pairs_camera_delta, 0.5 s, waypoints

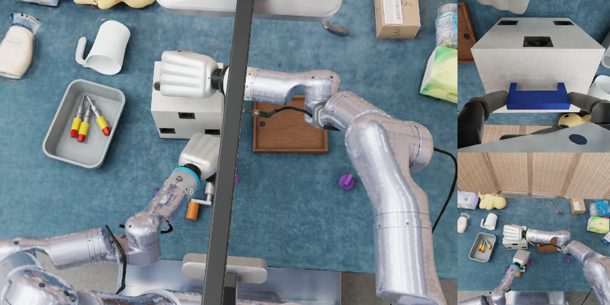R -79 -136 1122, 0 -1 100, -100 -2 0, 69, tips 1 91 125, -10 150 141, -17 88 82, -34 80 76, -54 84 76. L -7 48 1220, 38 49 78, 34 -86 38, 7, tips -11 104 113, 7 112 143, 12 80 78, 30 77 73, 48 81 67. Camera 1221, 0 -30 -95

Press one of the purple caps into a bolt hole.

R: position x=+0 y=+0 z=+0 rotation rx=-0.1 ry=+0.0 rz=+0.0 grip=-46 index index_x=+0 index_y=-1 index_z=+0 | L: position x=-40 y=-17 z=+1 rotation rx=-6.8 ry=-0.4 rz=-33.7 grip=-7 thumb thumb_x=+0 thumb_y=+0 thumb_z=+0
